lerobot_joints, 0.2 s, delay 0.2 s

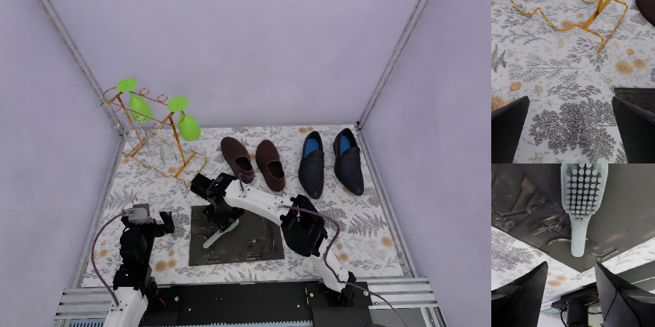R joints 57 126 110 -70 2 102, 225 89 90, 8 3 -100, -71 -70 -8, 51. L joints -2 24 2 9 -2 -6, 259 301 112, 98 1 -20, 3 -100 8, 91. Camera -123 -7 973, 56 -1 -83, -2 -100 0
{"right_j1.pos": 56.7, "right_j2.pos": 126.3, "right_j3.pos": 110.0, "right_j4.pos": -69.6, "right_j5.pos": 2.4, "right_j6.pos": 102.4, "right_grip.pos": 56, "left_j1.pos": -1.8, "left_j2.pos": 23.6, "left_j3.pos": 2.4, "left_j4.pos": 9.2, "left_j5.pos": -1.9, "left_j6.pos": -6.2, "left_grip.pos": 100}

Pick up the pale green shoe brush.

{"right_j1.pos": 57.6, "right_j2.pos": 128.7, "right_j3.pos": 112.5, "right_j4.pos": -73.1, "right_j5.pos": -0.8, "right_j6.pos": 105.2, "right_grip.pos": 56, "left_j1.pos": -1.8, "left_j2.pos": 23.6, "left_j3.pos": 2.4, "left_j4.pos": 9.2, "left_j5.pos": -1.9, "left_j6.pos": -6.2, "left_grip.pos": 100}
